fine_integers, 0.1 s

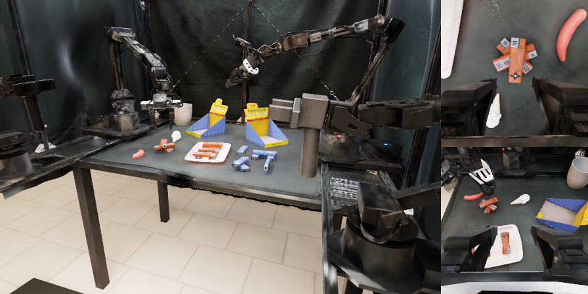R 1 -59 264, -1 82 -58, 100 0 -1, 47. L -107 188 93, -1 -1 -100, -55 84 0, 47. Camera -979 -378 350, 89 33 -32, 35 -94 0
139,-5893,26372,-16448,-16449,-8443,4678,-10732,18778,9286,8919,-30024,79,4732

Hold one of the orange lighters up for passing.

239,-5601,27295,-16362,-16407,-8526,4622,-11008,18977,8750,8661,-30130,0,4664
